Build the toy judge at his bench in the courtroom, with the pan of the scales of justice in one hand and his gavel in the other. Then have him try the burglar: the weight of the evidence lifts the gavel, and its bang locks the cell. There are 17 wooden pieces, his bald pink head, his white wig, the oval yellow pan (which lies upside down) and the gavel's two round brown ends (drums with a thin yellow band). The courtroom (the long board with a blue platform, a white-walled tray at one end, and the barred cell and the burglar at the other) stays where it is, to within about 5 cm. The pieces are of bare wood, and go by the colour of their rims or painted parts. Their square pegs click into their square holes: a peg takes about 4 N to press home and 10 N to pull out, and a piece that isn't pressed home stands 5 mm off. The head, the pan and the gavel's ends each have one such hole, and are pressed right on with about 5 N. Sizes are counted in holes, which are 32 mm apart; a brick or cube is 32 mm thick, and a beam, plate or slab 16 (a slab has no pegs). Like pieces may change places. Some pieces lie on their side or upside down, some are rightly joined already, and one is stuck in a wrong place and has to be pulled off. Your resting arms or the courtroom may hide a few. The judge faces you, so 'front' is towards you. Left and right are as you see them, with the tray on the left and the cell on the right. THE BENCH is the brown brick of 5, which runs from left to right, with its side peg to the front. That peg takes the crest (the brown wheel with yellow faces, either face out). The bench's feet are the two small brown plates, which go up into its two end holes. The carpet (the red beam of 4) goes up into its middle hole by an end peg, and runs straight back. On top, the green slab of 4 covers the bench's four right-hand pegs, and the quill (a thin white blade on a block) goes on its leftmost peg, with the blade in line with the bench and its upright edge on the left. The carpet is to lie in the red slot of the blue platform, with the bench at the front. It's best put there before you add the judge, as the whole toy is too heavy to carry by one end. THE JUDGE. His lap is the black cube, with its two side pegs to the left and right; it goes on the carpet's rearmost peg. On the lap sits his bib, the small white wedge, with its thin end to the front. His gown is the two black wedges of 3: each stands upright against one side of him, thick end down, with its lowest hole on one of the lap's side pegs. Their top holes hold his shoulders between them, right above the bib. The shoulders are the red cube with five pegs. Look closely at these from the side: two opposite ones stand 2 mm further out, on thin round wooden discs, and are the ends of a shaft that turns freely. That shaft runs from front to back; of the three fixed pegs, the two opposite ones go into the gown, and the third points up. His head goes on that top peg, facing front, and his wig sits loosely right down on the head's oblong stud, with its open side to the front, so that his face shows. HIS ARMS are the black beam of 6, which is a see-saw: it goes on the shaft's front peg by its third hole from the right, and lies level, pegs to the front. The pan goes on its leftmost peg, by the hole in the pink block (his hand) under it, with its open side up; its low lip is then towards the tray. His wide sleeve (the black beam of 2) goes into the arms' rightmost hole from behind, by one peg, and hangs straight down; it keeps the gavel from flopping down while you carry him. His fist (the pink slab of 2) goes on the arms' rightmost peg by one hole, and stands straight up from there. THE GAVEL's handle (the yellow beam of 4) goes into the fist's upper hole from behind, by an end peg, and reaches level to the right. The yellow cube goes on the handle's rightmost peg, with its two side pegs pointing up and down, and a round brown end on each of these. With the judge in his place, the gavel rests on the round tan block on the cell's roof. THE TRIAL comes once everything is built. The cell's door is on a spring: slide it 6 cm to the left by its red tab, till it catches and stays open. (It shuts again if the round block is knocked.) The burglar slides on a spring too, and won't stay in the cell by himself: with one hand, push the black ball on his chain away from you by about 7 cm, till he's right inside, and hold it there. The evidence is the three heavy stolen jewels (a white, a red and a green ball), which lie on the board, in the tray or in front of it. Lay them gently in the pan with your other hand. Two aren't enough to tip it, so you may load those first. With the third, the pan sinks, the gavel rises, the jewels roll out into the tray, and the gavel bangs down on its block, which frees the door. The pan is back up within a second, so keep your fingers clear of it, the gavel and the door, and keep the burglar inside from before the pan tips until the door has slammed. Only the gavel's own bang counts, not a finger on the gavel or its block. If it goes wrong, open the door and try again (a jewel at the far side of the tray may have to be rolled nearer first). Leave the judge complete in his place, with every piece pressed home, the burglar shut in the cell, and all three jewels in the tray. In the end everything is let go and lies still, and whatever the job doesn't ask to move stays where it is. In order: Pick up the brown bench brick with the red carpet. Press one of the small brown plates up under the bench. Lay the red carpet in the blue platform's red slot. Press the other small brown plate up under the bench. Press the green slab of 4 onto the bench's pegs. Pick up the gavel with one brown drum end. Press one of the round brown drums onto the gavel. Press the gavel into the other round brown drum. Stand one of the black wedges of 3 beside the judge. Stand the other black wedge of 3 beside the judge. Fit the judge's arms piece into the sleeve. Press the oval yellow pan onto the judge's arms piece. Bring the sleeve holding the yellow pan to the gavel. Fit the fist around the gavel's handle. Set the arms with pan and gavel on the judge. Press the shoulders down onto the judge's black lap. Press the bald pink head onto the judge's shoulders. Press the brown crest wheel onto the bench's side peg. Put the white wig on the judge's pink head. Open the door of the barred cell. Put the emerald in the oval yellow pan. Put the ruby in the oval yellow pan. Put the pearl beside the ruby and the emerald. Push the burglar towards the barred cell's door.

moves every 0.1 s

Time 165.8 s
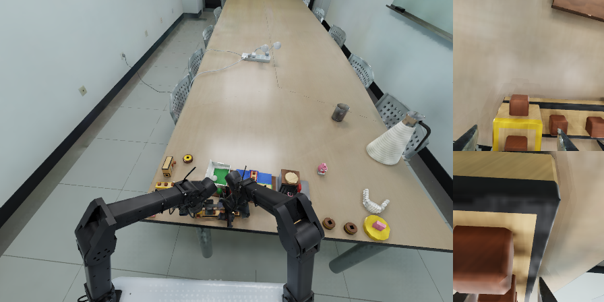C547 R496702346450587499502500400042 L476694346499596527600500502057

R500500500500500500460 L501500499500501500460
R500500500500500500460 L500500500500501500460
R500500500500500500471 L500500500500500500460
R500500500500500500470 L500500500500500500469
R500500500500500500470 L500500500500500500469
